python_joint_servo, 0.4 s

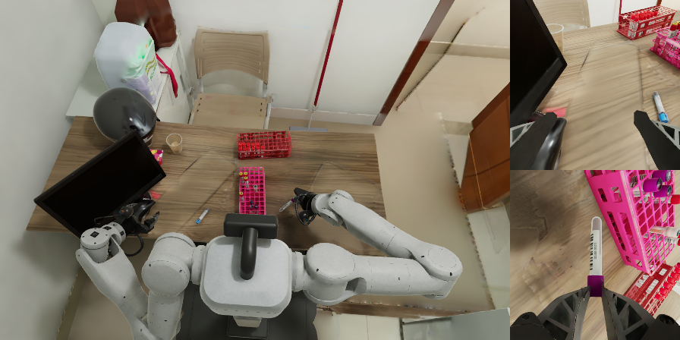R joints -28 -3 0 -133 -32 -4 34, 345 -158 118, 43 43 -79, 37 72 59, 14. L joints 124 -81 -152 -121 1 28 -82, 254 400 147, 75 -32 -58, -38 -92 0, 82. Camera -170 -21 1263, 49 2 -87, 7 -100 1
right.servo_j([-0.481, -0.049, 0.003, -2.320, -0.566, -0.076, 0.594])
right.gripper.move(0.014)
left.servo_j([2.164, -1.408, -2.659, -2.112, 0.012, 0.491, -1.427])
left.gripper.move(0.082)

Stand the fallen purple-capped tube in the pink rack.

right.servo_j([-0.476, -0.095, 0.002, -2.328, -1.049, -0.193, 0.435])
right.gripper.move(0.000)
